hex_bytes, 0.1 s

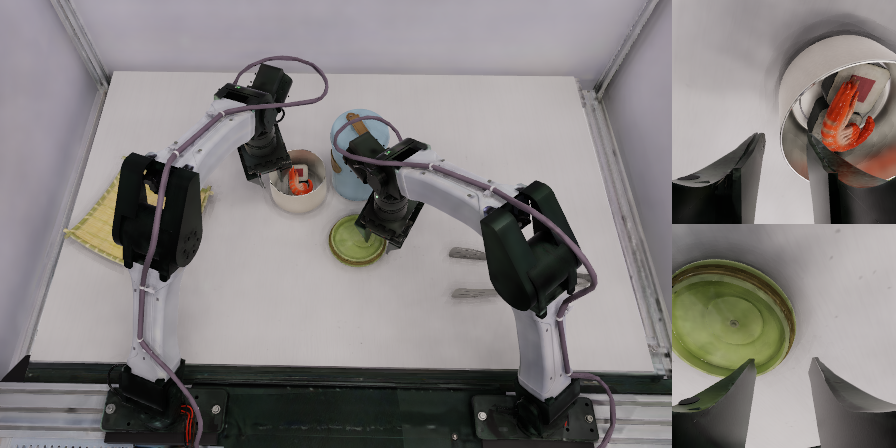R 79 894 481, 7 98 19, 87 3 -49, 38. L -135 868 614, -7 94 33, 94 -5 33, 29. Camera 945, 0 87 50, 100 0 0

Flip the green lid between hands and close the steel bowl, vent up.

7FA7FF81C800800800914800800800800800800ABA
